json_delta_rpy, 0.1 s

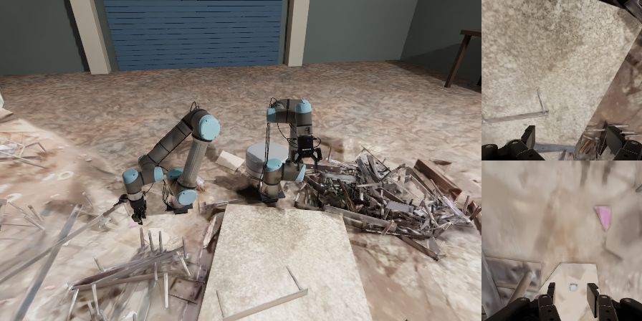R 210 -502 139, -1 1 -100, -97 25 1, 43. L 377 360 486, 48 0 -88, 2 100 1, 88. Camera 1375 -144 1206, -84 15 -53, 17 98 0

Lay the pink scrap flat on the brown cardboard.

{"right": {"position": {"x": -3.8, "y": -10.3, "z": -5.4}, "rotation": {"roll": 0.0, "pitch": 0.0, "yaw": -8.5}, "grip": 0.50}}
